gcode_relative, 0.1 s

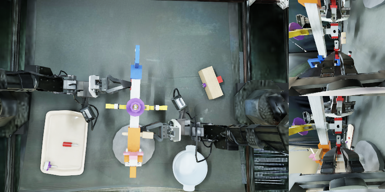R -71 -18 122, 5 100 2, -1 2 -100, 9. L 71 16 118, -4 -100 -4, 0 4 -100, 9. Camera -3 -2 699, 7 -5 -100, 0 -100 5

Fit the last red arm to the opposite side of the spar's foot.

T1 G91 G1 X-0.3 Y1.4 Z0.1 A0.0 B0.0 C0.0 S0.0
T2 G91 G1 X0.1 Y-1.1 Z-0.2 A0.0 B0.0 C0.0 S0.0
